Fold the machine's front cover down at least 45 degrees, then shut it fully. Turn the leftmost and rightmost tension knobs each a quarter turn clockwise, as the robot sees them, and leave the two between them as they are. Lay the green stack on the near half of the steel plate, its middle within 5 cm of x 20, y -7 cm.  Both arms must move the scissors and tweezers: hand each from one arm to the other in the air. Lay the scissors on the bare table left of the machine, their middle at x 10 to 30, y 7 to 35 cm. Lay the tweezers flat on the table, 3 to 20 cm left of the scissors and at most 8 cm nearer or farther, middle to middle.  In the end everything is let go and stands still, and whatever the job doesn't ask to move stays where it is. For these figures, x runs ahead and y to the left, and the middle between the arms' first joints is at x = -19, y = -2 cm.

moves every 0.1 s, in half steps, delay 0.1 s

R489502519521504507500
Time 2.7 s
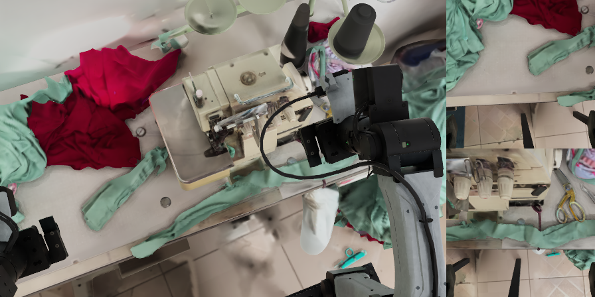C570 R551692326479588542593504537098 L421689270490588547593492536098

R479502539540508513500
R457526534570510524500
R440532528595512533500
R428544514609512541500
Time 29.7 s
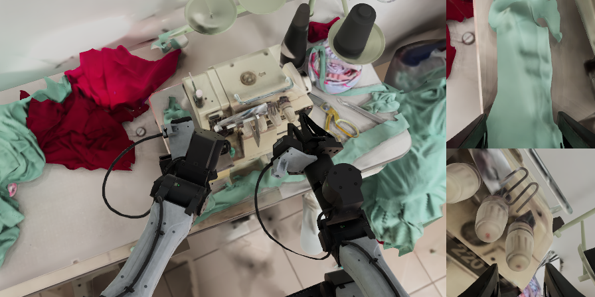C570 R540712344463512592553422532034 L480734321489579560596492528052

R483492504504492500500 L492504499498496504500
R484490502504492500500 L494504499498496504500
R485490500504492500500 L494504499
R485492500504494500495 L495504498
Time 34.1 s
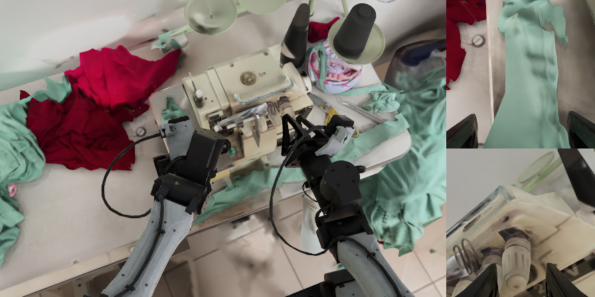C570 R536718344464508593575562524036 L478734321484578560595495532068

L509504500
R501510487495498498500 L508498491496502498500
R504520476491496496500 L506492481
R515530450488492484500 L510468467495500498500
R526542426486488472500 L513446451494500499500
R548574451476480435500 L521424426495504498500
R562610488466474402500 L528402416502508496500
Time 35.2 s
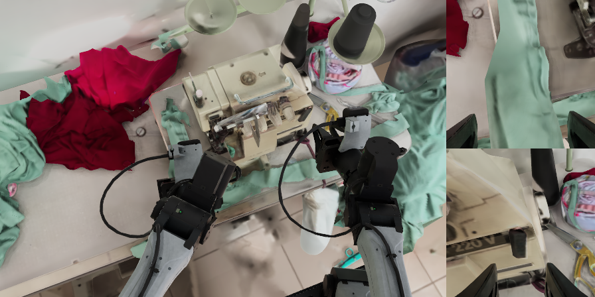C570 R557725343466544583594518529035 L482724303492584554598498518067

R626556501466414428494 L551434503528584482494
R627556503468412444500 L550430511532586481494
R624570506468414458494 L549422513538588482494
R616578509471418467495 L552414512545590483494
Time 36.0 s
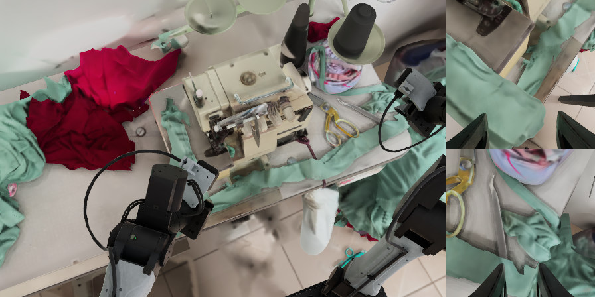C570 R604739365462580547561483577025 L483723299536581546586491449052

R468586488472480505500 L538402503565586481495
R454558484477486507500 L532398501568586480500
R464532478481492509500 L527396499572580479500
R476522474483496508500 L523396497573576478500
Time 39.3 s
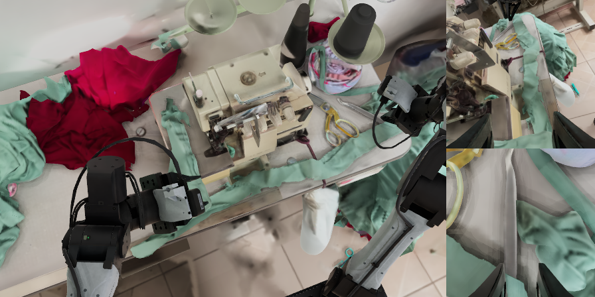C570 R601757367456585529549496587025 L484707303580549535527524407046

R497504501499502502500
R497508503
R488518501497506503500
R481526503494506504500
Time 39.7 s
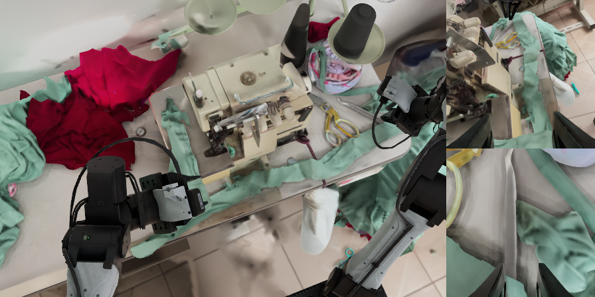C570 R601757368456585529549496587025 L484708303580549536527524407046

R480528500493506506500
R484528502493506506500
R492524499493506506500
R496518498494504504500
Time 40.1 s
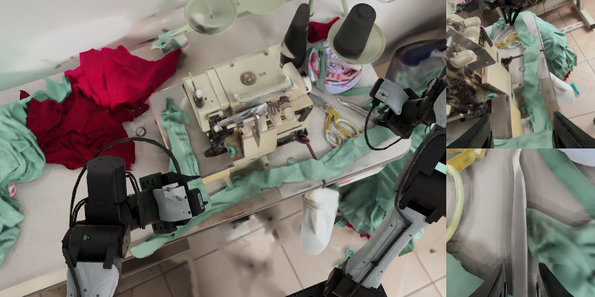C570 R597762367455585526550500587025 L484708304579549536527524407046

R499514497497504503500
R499508497497504503500
R501506498
R499506497
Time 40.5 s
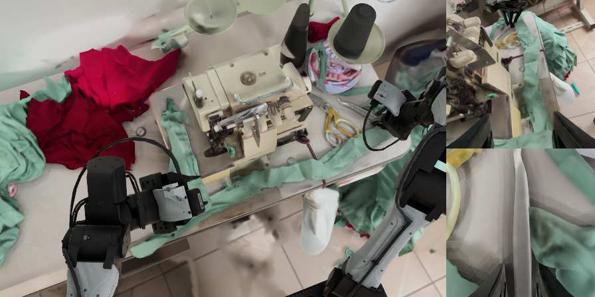C570 R597764367454585525550502586025 L484708304579549536527524407046

R499506497
R499506497
R499506497
R499506497
R499506497
R499504497
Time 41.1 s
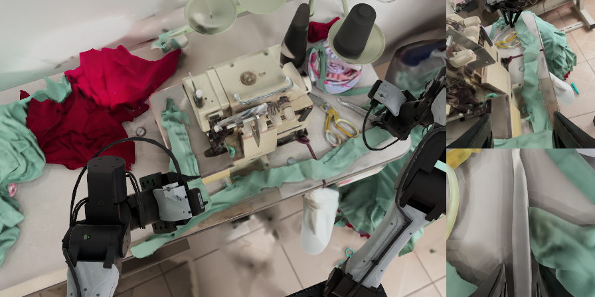C570 R597765367454585525551502586025 L484708304579549536527524407046

R500504496497500501491
R500504496497500501491
R501504498497500501486
R502504496498500499488
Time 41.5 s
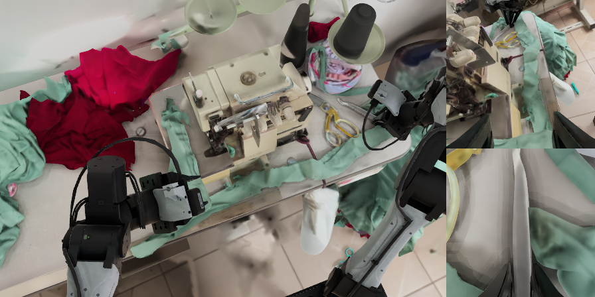C570 R597765367454585525551503586016 L484708304579549536527524407046

R503504497498500499490
R503504499498500499491
R503504499498500499495
R503504499498500499495
R503504499498500499495
R503504499
R503504499
R503504499
R503504499
R503504499
R503504499
R503504499
R496496498505498509490
R491488500510496517490
R487478499518494534490
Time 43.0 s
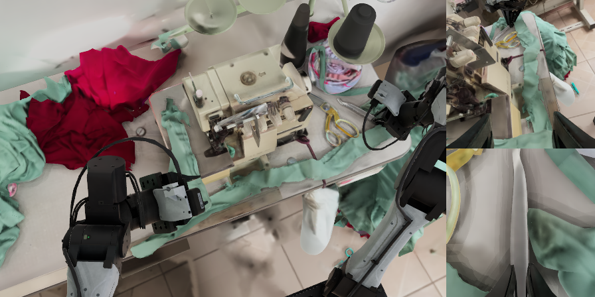C570 R596765367452584525551504586011 L484708304579549536527524407046

R486466496526492546490
R480462496523490547490
R471462496517488540490
R474446495505488518490
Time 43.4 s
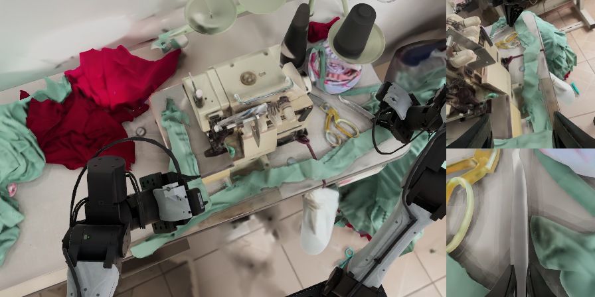C570 R595763367438573530548505587011 L484708304579549536527524407046

R486428492494488499490
R512404464488502482490
R539386436488516468490
R521374393488516467490
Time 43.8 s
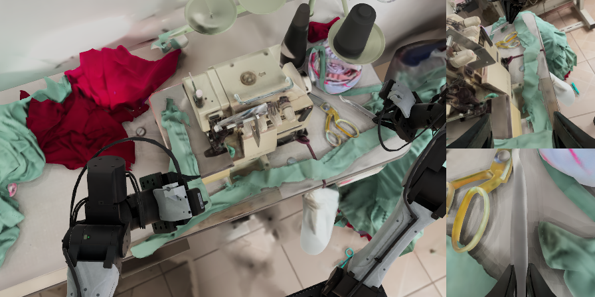C570 R595759364437573525546510588011 L484708304579549536527524407046

R499356373495514467490
R455362378500500474490
R416378389502486481490
R385400408504474486490
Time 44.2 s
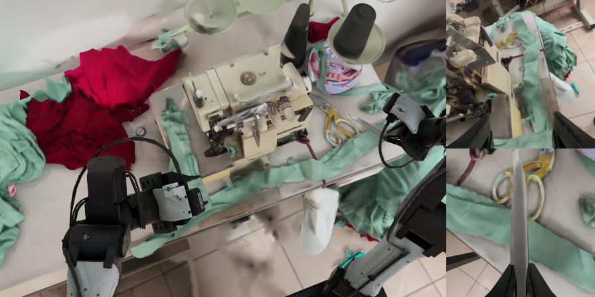C570 R593742345449583523551507586011 L484708304579549536527524407046

R361414419505466489490
R351422426508458491490
R351424430513458490490
R354428434518456493490
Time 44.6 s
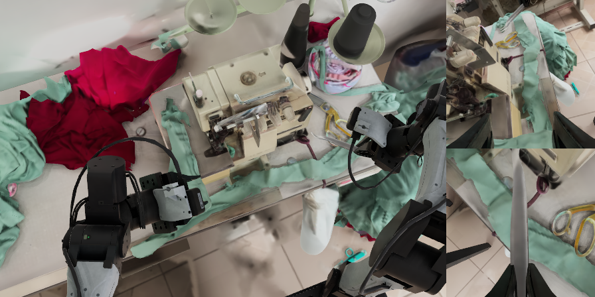C570 R571731334450586513533505594011 L484708304579549536527524407046

R353434436520456494490
R352438439526456496490
R351440446529456499490
R353440453535456505490
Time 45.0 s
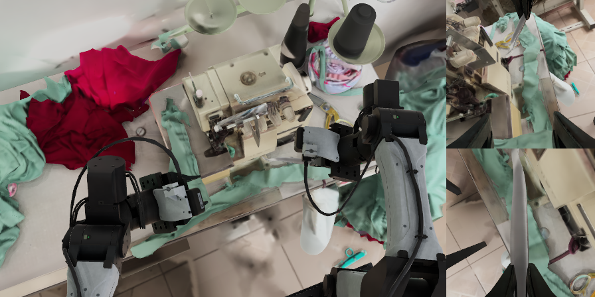C570 R548724327451587506507498600011 L484708304579549536527524407046

R354438464539460511490
R373444475537466514490
R391444485535474515490
R426452494529484515490
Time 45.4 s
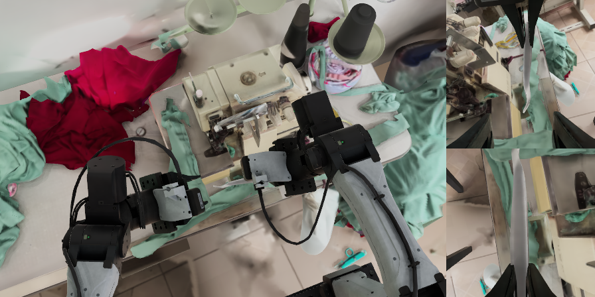C570 R520718317449586500476486596011 L484708304579549536527524407046

R449454497525490513490
R472456505520496513490 L502502505
R483458508519500513490 L506504511503498499500
R490458509517500512490 L515514520
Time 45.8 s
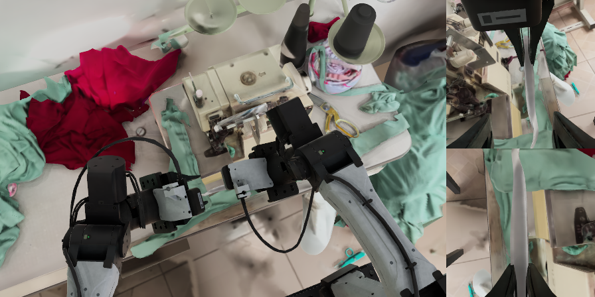C570 R512717315448585500470482594011 L484708304579549536527524407045

R492458508517500512490 L524524526
R490458507517500512490 L532536523
R490458507517500512490 L528540521
R493460506515500511490 L520530515501498503500
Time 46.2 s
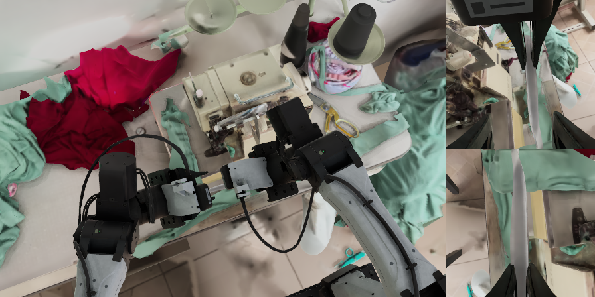C570 R512716316447585501471480594011 L488712307580549536527524407045

R494468504512500507490 L511520514
R495482502507498505490 L507512510502500501500
R496496500 L505512504
L502510501
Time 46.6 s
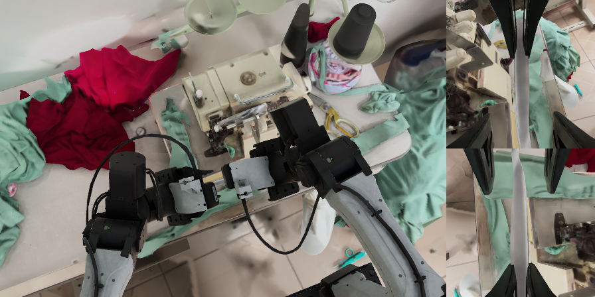C570 R511711317444582507472473592011 L490715308580549536527524407045

R498504499 L503508499
L503506499
R498504499 L503506499
L503506497
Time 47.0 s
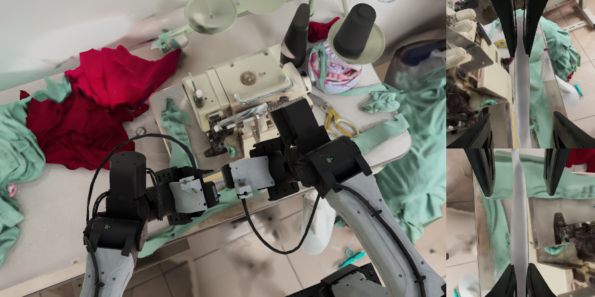C570 R511711317444582507472473592011 L490715309580549536527524407045

L503506499
L501504498497500501491
L500502500499500502491
L500500500499498502482
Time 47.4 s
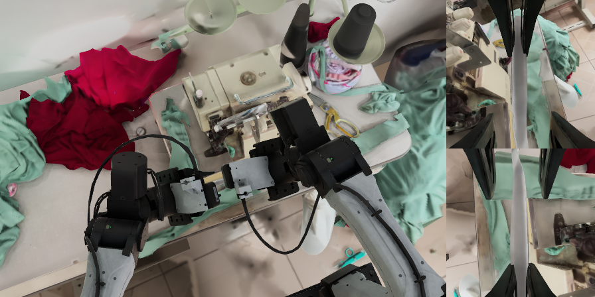C570 R511711317443582507472473592011 L490716308580549536527524407039

L500500500500498500482
L500498500500500500482
L498498499500500500485
L498498499500500500488
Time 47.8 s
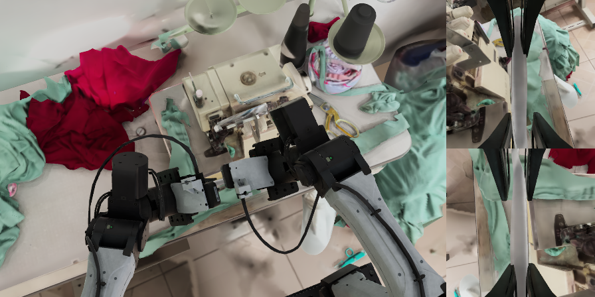C570 R511711317443582506471473592011 L490716309579549536527524407013

L498498499500500500492
L499498497500500500493
L499498497500500500495
L499498497500500500495
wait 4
R502502501500502500525
R502502501500502500525
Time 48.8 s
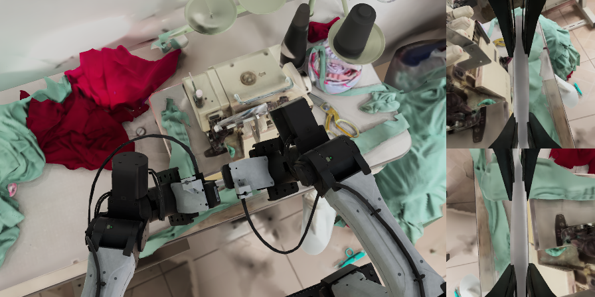C570 R511711317443582506471473592013 L490716309579549536527524407008

R502500501500502500520
L502496501
R503500497 L501494503
R503500497 L501494503
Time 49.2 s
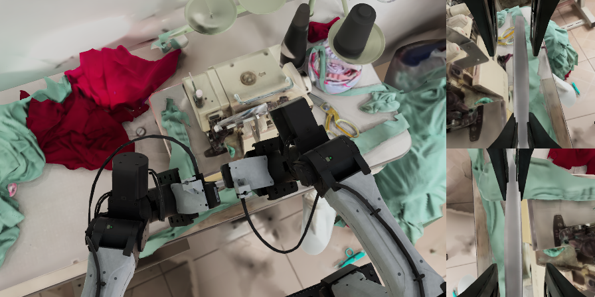C570 R511711317443582507471473592035 L490717308579550535527523407008

R503500497 L499494502
R511496490496498498500 L501494503
R521490483495496498500 L501496503
R541470481495496498500
R555448485
R587458512494510504500 L484498497500494500493
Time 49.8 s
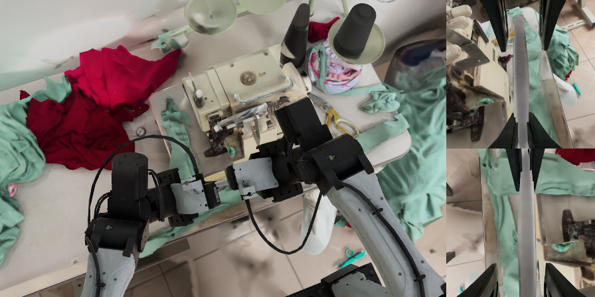C570 R513712315445583504470476593035 L490716308579550535527523407008

R607484530487524505500 L466498492498488499493
R628524547482540507500 L427498477498472499493
R625546559478546510500 L391498465496458498493
R621562568482548516500 L365500458495448498493
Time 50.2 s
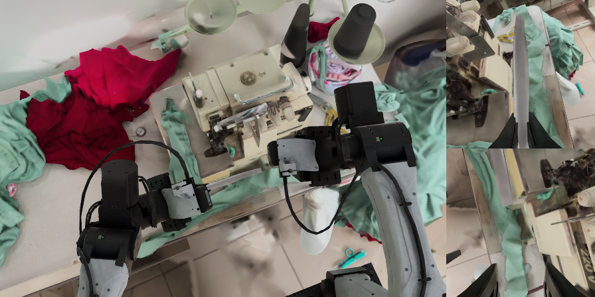C570 R535709324445582512492480598035 L484715305576549542535524409008

R617572577486550518500 L357502457493446495493
R612574588494550519500 L355516458489444491493
R610574598499552517500 L355532456483444484493
R604580607504552515500 L360540456481444479493
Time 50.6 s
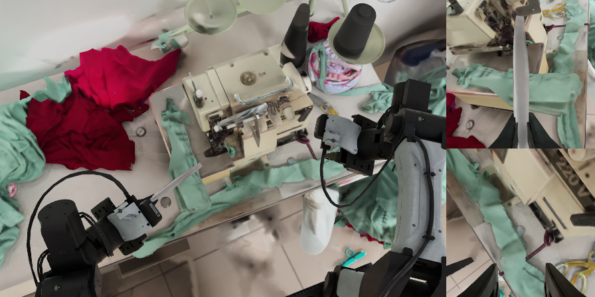C570 R557722335444580522524490597035 L459714297559547566563524426008

R601584612507552514500 L364542458483446473493
R587590621510552513500 L365542460484446471493
R579592629511552514500 L364540462487446470493
R547592632511546514500 L360538467489444471493
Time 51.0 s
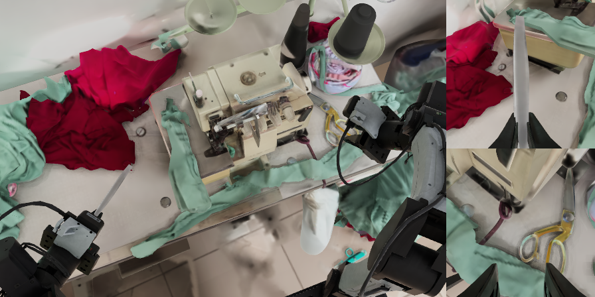C570 R572736347447578534547493588035 L437719289540547579585515449008

R522588634510542513500 L352542470491442472493
R487568614508530512500 L349554480498438479493
R460552596505518509500 L348564488504432486493
R456530566503510503500 L378592503507434494493
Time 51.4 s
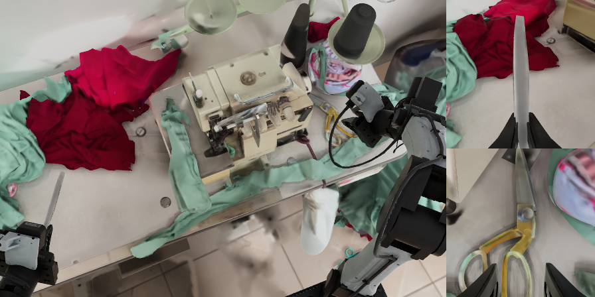C570 R577752363451574545565496576035 L414725282517548586598502480008

R467518545502506501500 L398606514510436502493
R490508528 L432614516507452503493
R502506521 L451606518507464505493
R506506516 L465574515506480507493
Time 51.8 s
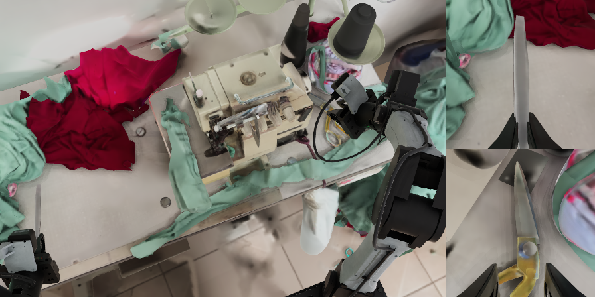C570 R570756369449572547566498575035 L404749280494550586599492512008

R505508513 L477554512505490509493
R504508511 L484532506503494508493
R504508511 L492528503500498504493
R502504510 L495518502
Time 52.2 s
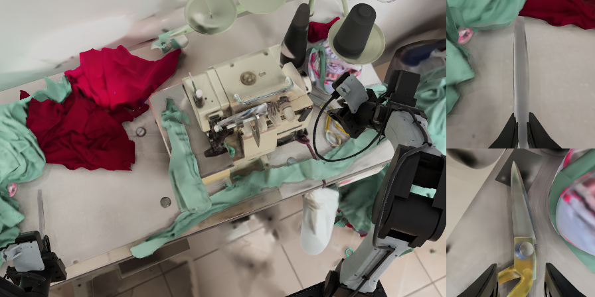C570 R570756370450572547567498574035 L402760280489550586598492517008

R502500510 L497514501
R500496509 L497510501
R500496504 L500512500
L500512500
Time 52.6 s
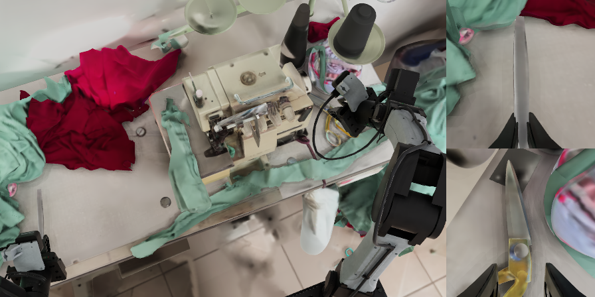C570 R571757371451573548567497574035 L401760281488550586598493517008

L501514498
L501512498
L501508498
L500504500
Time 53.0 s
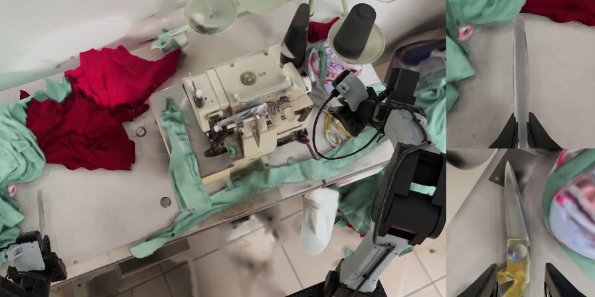C570 R571757371451573548567497574035 L401761280488550586598492518008

hold
hold
hold
hold
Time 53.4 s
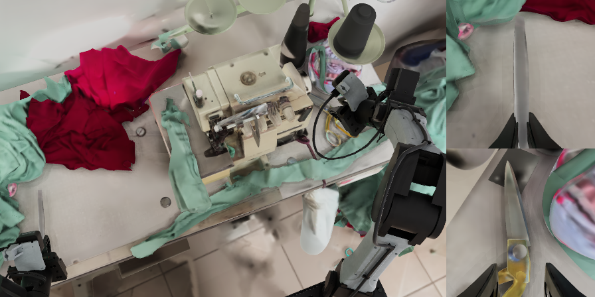C570 R571757371451573548567497574035 L401762281488551585598493518008

hold
R497506501497500501500 L500500500502500501493
R497510503 L499502502503500503493
R492518508493500501500 L497508501
R490524513492500503500 L497512503
R491526516492500503500 L497514503
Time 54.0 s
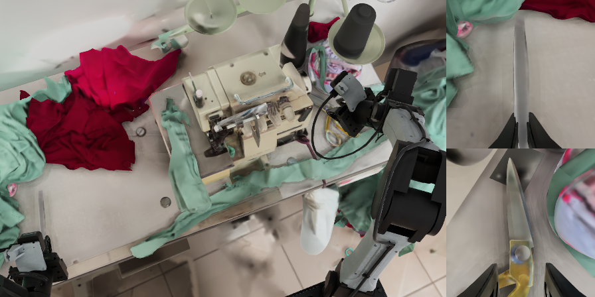C570 R570759371450573546567498574035 L401763280488550586598493518008

R493530510490500502500 L497516501
R497526503493500501500 L499516502
R498520499493502501500 L499514502502500501493
R499514497 L499508502
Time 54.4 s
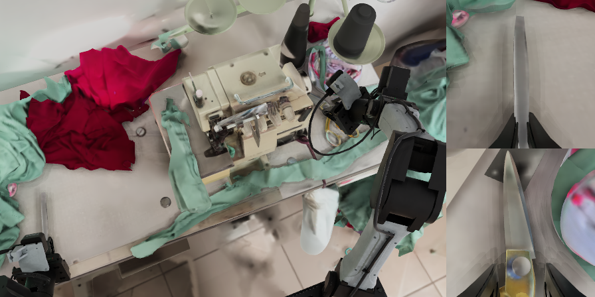C570 R568763373449575543567502575035 L402767280488550585598493518008

R499512497 L500506500500500500493
R501510498496500500500 L501506498
R501510498 L503506497
R501508498 L503506499
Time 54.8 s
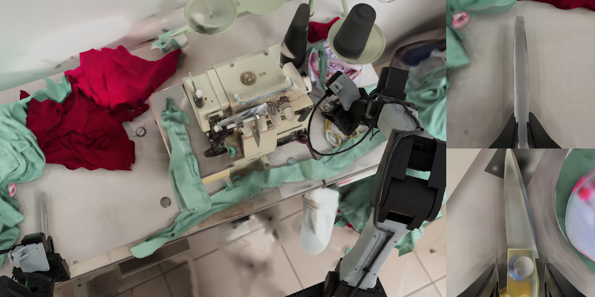C570 R568765373449575542567504574035 L401767281488550586598494518008

R501506498 L503506499
R502506496 L503506499
R502506496 L503506497
R502506496 L503506497
R502504496 L503506497
R502506496498500499491 L503506497499498497525
R502504496498500499491 L503506499499498497525
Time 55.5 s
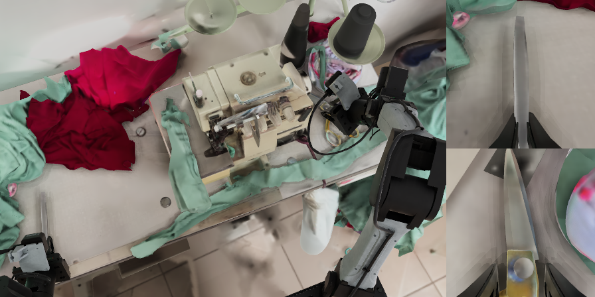C570 R568765373449575542567504574033 L401767281488549586598494518010

R503504499498500499482 L502504496499498497519
R503506497498500499482 L500504496
R502506496498500499485 L500504496
R502506496498500499491 L500504496
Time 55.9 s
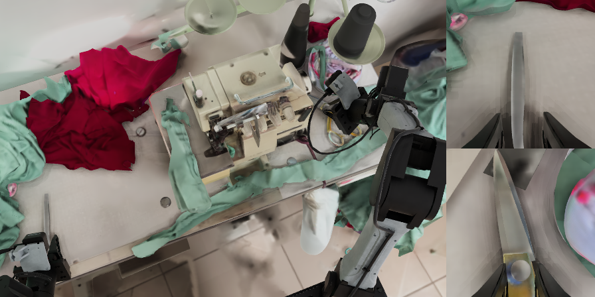C570 R568765373449575542567504574022 L401767281488549586598494517031

R502506496498500499491 L500504496
R502506495498500499491 L500504496
R502506496 L502504496
R502506496 L502504496
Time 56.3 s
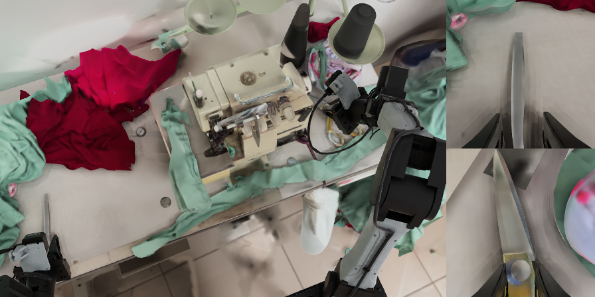C570 R568765373449575542567504574022 L402767281488549586598494517031

R500506496 L502504496
R500506496 L502504496
R500506496 L503504497
R502506496 L503504499
R502506496 L503504499
R500506496 L503504499
R500506496 L503504499
R500506496 L503504499
R500506496 L503504499
R500506496 L503504499
R500506496 L501504498
R500506496 L501504498
R500506496 L503504499
R500506496 L503504499
R500506496 L503504499
R499500493 L508500492496500494500
R498496490496500500490 L512498488493502490500
R499482488 L513474486493502490508
R499468487494500499490 L513454486494502493508
R508458482493500497490 L504438491498502499508
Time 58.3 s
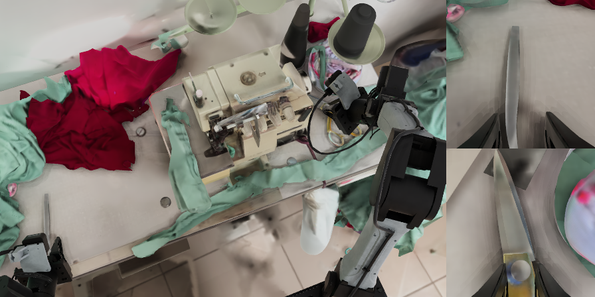C570 R568765373449575542567504574022 L404767279490554584598489518036

R516448479492500492490 L488420501507502510505
R520442480495500491490 L477418512512502516500
R520438485498502490490 L467420520516504522500
R521434498505502493490 L465428526517504525500
